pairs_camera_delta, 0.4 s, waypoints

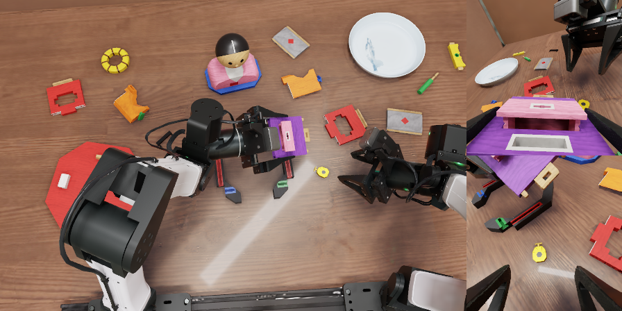R 242 25 816, -70 -14 70, 54 -74 39, 63. L 104 -37 794, 96 -12 25, 14 99 -7, 80. Camera 850, -2 -33 -94

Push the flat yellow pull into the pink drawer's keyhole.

R: position x=+6 y=+11 z=+12 rotation rx=+13.7 ry=-5.6 rz=-6.0 grip=+1 | L: position x=+0 y=+0 z=+0 rotation rx=+0.0 ry=-0.1 rz=-0.1 grip=-40
